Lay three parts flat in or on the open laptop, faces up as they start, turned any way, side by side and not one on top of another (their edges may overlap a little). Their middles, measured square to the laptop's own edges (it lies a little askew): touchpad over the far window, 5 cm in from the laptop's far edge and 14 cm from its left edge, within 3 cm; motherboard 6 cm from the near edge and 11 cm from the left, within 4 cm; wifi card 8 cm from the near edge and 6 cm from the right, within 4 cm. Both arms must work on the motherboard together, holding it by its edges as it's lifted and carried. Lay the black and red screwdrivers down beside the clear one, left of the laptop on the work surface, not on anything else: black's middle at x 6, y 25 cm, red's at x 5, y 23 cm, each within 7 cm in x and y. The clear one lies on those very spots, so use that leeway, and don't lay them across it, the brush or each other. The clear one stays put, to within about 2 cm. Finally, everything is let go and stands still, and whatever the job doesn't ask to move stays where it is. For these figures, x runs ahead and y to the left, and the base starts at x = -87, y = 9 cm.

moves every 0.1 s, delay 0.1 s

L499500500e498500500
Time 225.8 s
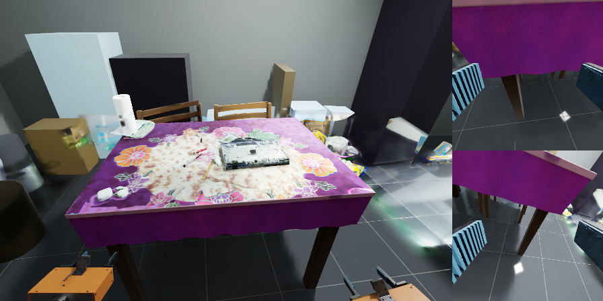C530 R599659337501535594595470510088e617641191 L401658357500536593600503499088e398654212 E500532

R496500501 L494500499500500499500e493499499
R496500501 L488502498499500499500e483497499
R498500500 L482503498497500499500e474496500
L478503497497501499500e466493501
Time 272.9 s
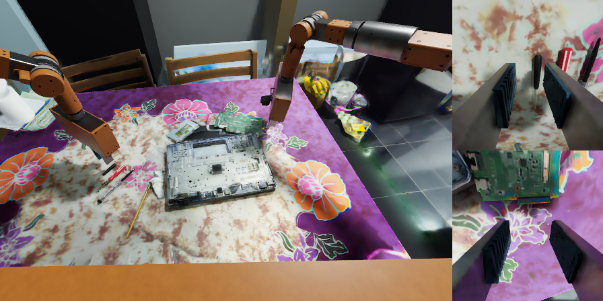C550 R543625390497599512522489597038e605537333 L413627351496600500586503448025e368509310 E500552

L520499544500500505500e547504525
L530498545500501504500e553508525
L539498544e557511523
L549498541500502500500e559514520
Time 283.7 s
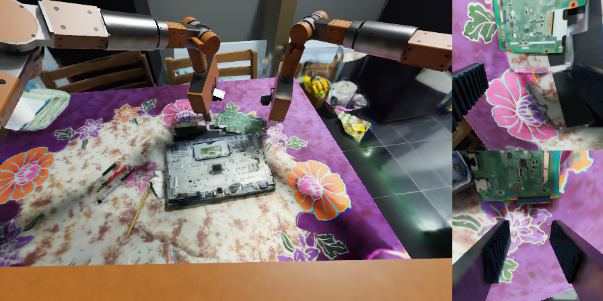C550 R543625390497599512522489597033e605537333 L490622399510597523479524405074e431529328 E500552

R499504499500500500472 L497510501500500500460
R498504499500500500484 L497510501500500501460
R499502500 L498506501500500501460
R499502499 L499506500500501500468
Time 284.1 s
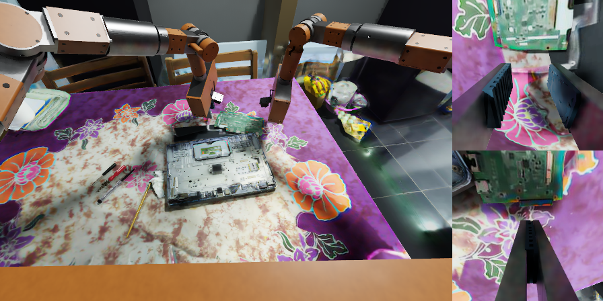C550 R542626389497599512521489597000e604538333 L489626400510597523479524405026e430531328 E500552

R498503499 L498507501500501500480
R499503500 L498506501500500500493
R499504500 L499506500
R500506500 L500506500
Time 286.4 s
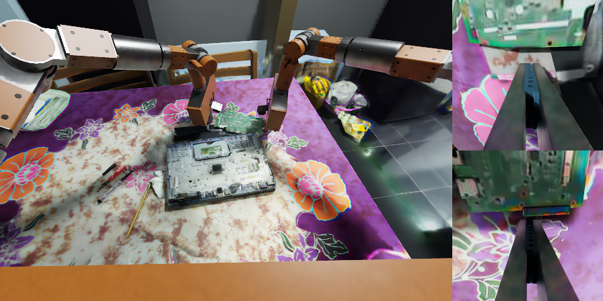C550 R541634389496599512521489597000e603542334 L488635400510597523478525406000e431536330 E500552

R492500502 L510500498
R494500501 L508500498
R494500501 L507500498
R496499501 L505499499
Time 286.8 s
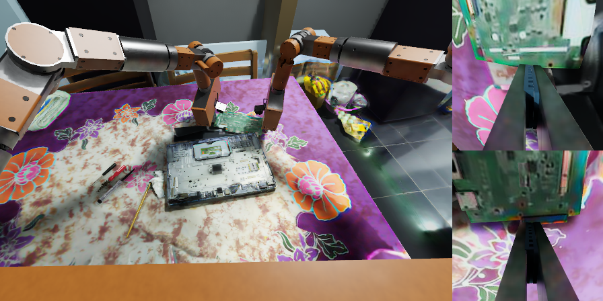C550 R539634390497599512521489597000e601543334 L491635400509597523478525406000e434537329 E500552

R499497500 L502497500
R499492500 L501492499
R499487500 L501487499
R499486500 L501485500
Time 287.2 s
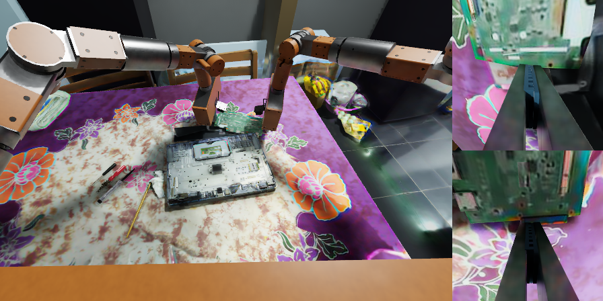C550 R539634389498599511521490597000e600542334 L491633399509597523479524405000e434536329 E500552

R499485500 L501485500
R499485500 L501485500
R499485500 L501485500
R499485500 L501486500
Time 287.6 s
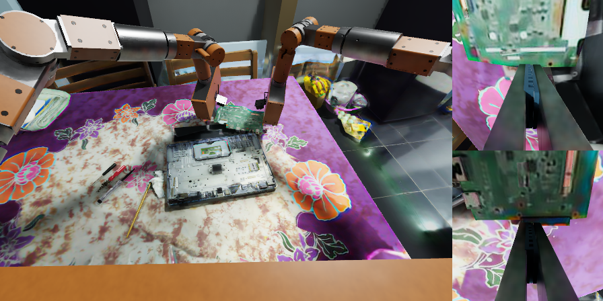C550 R539628389498599511521490597000e600539334 L491627399509597523479524405000e434533328 E500552

R499488501 L501489500
R499495501 L501494500
L501498500
hold
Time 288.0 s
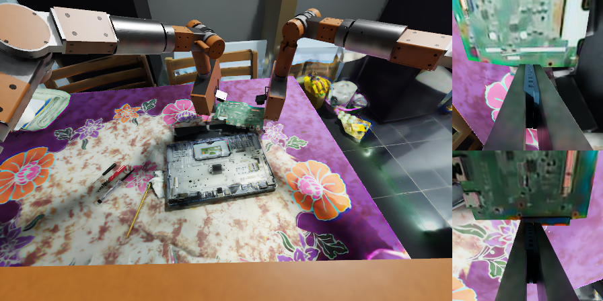C550 R539624390498599511521490597000e600537334 L491624399509597523479524405000e433530328 E500552

hold
R498500496 L499500494499499500500
R496499491500498500500 L496500488
R495499490 L495499487500498500500
R495500491500498500500 L494499487
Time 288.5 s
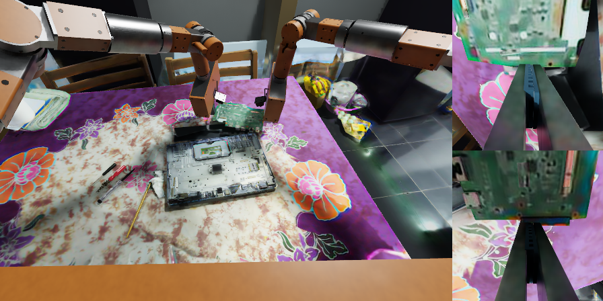C550 R538624387498599511520490597000e601536334 L490624396508597522480524405000e431528327 E500552

R495500491500498500500 L494499487500498500500
R495500491500498500500 L495499487500498500500
R495500490500498500500 L495499487500498500500
R495500490500498500500 L495499487500498500500
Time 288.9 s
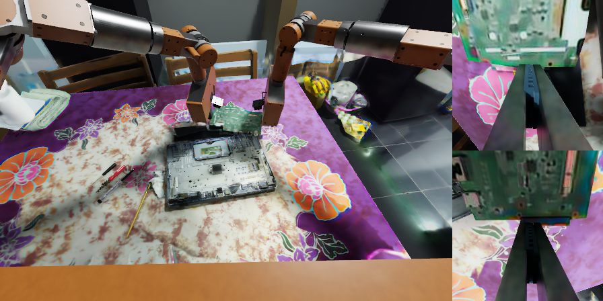C550 R536624383498599511517490598000e601536333 L488624391508597523483524404000e428522326 E500552

R497500494 L497499492
R497500495500498501500 L497499492501499500500
R496500492 L496500489501498500500
R496500491500498500500 L494500487500498500500
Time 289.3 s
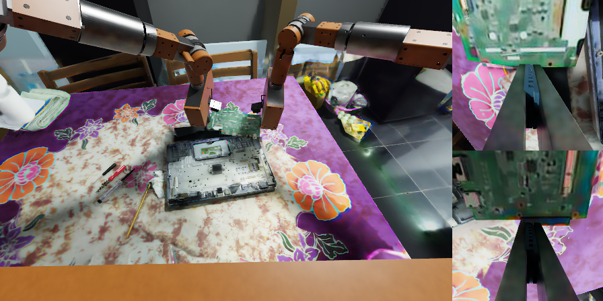C550 R535624380497599511514490598000e602535333 L486624386507597524486524404000e426518325 E500552

R495499491500497500500 L495499488500498500500
R495499491 L495499487500498500500
R495500490500498500500 L495499487500498500500
R495500490501498500500 L495499487500498500500
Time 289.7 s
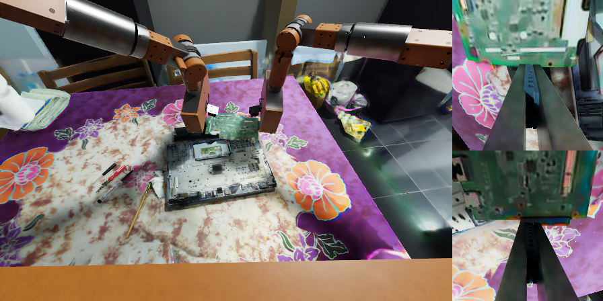C550 R533624376497599510511490599000e602534333 L484624381506597524489524404000e425513323 E500552

R495500491500498500500 L495499488500498500500
R497500495 L497499493
R497500494500498500500 L497500492500499500500
R496500491 L496500488500498500500
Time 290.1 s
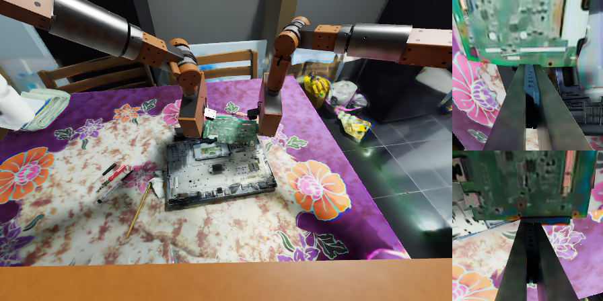C550 R531624373496599510508490599000e602533333 L482624376505597524491524403000e424509321 E500552

R494500490500498500500 L495499487500498500500
R495500491500497500500 L495499488500498500500
R495500491 L495499488500498500500
R495499491500498500500 L495499488501498500500
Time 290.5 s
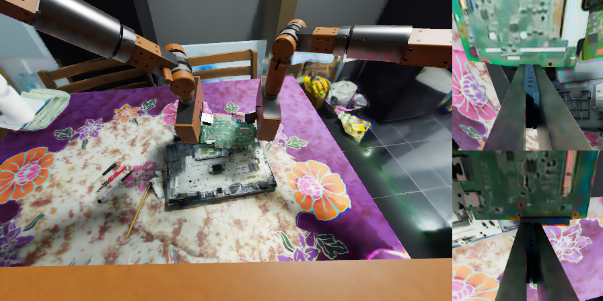C550 R529624369496599510505490599000e602533333 L480624371505597524494524403000e424505319 E500552

R495499490500498500500 L495499488501498500500
R495500490500498500500 L495499487500498500500
R496500495 L497499492
R496500495501498500500 L497499493500499500500
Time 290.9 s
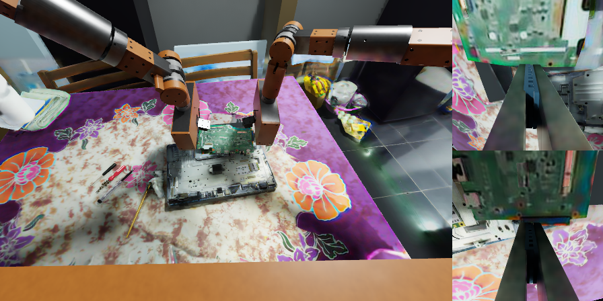C550 R527624365496599510502490599000e601532333 L478624365504597524498524403000e425501316 E500552

R495500492 L496500489500498500500
R495500490500498500500 L496499488500498500500
R495500490500497500500 L495499487500498500500
R495500490 L495500487
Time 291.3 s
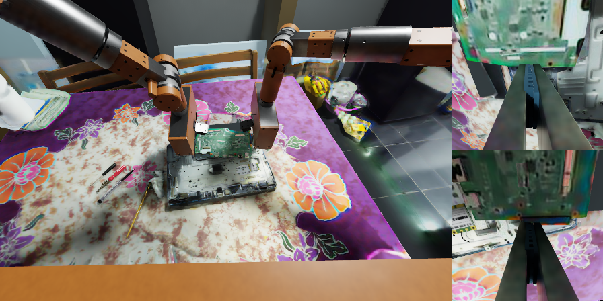C550 R526624362496599511499489599000e601531332 L477624360503597523501523403000e426497314 E500552

R495500491500498500500 L495500488501498500500
R495500491500498500500 L495499488
R494500490500497500500 L495499487500498500500
R496500494 L497499493
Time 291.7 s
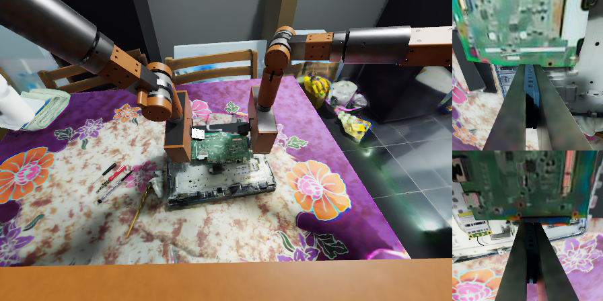C550 R523624358495599510496489599000e600531332 L475624355503597524503524403000e427493311 E500552

R497500495 L498499493
R495499492500498501500 L497500489500498500500
R494500490 L495500487
R495500490500498500500 L495499487501498500500
